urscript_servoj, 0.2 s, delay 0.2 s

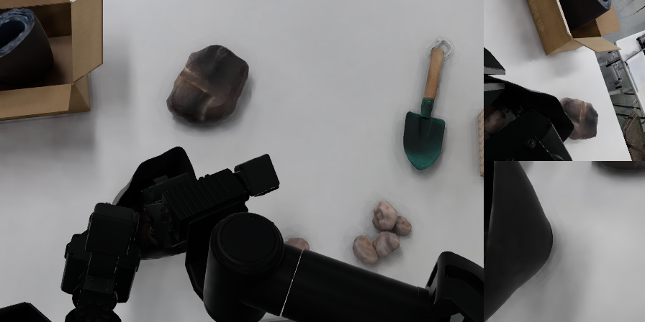R joints -50 -1 75 -74 -157 -39 -54, 455 149 82, 17 38 -91, -89 -33 -30, 31. L joints 2 31 -15 -134 43 67 39, 435 198 153, 76 1 -65, -19 -95 -23, 9. Camera 217 37 1031, 31 -1 -95, -4 -100 0
servoj([-0.8792, -0.0249, 1.3101, -1.2970, -2.7444, -0.6867, -0.9451]) # right
rq_move(180) # right
servoj([0.0353, 0.5333, -0.2600, -2.3371, 0.7575, 1.1673, 0.6735]) # left
rq_move(234) # left

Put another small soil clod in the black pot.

servoj([-0.8794, -0.0169, 1.3117, -1.2883, -2.7447, -0.6872, -0.9436]) # right
rq_move(150) # right
rq_move(255) # left
